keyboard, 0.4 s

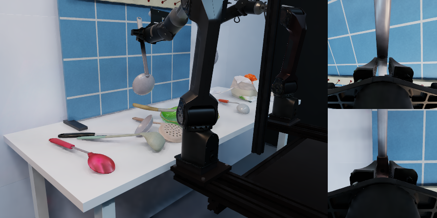R 222 -57 1465, -67 33 66, -70 -1 -71, 18. L -87 13 1101, -49 16 86, -87 -15 -47, 24. Camera 358, 0 27 96, 100 -1 0

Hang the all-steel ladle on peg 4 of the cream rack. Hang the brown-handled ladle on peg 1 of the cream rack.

R> x18 L> d20 r27 w34 i4 q1 j2 x24
